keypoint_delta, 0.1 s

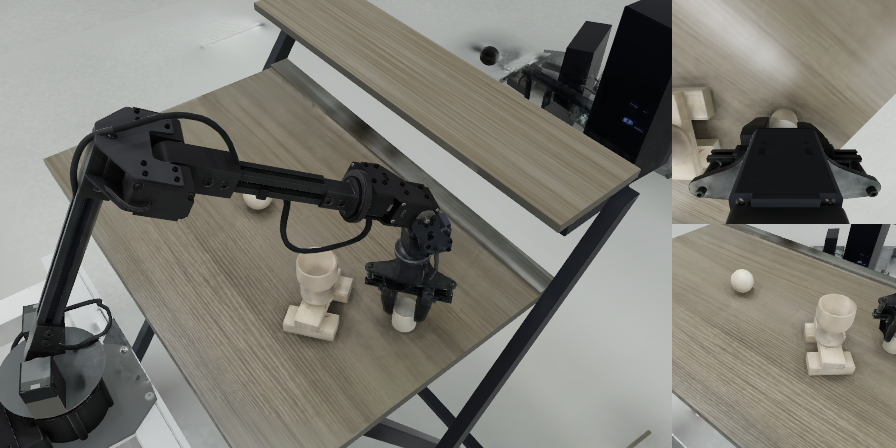R 81 623 477, 0 100 0, 96 0 -28, 28. Camera 657, 0 72 70, 100 0 0

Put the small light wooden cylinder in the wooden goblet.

R501497500526500492472500508
